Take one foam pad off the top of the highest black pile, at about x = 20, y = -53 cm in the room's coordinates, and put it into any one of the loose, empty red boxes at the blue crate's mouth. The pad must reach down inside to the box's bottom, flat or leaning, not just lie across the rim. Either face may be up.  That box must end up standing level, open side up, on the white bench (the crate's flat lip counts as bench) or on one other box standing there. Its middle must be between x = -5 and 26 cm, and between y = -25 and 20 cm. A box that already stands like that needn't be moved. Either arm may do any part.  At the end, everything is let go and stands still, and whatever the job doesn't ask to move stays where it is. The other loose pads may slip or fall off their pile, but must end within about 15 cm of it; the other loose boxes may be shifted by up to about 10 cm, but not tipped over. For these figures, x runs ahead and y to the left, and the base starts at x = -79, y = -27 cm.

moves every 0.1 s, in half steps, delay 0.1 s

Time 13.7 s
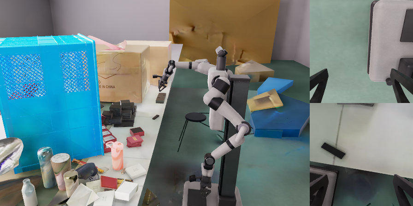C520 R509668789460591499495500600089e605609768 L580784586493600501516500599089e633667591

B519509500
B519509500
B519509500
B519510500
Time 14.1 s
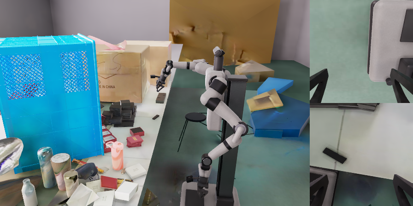C520 R504668788460591499495500600089e600609766 L575784584493600501516500599089e628667589

B518510500
B518510500
B518509501
B519509501
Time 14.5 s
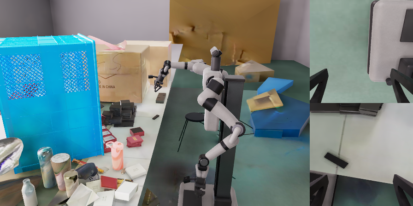C520 R500668786460591499495500600089e595609765 L571784583493600501516500599089e623667587

B519509500
B519509500
B519510500
B519510500
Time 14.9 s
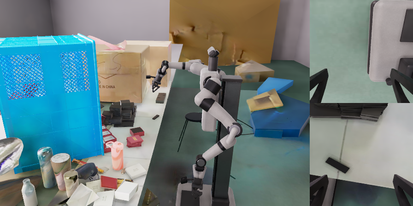C520 R495668785460591499495500600089e590609763 L566784581493600501516500599089e618667586

B518510500
B518510500
B518509500
B519509500
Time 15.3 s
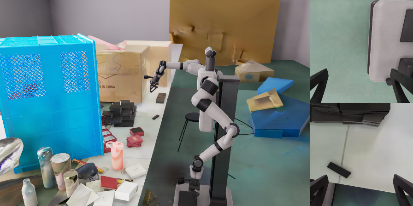C520 R490668783460591499495500600089e585609762 L561784580493600501516500599089e613667584

B519509500
B519509501
B519510501
B519510500
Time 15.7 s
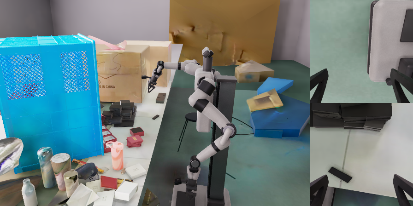C520 R485668782460591499495500600089e581609760 L556784578493600501516500599089e609667583

B518510500
B518509500
B518509500
B519509500
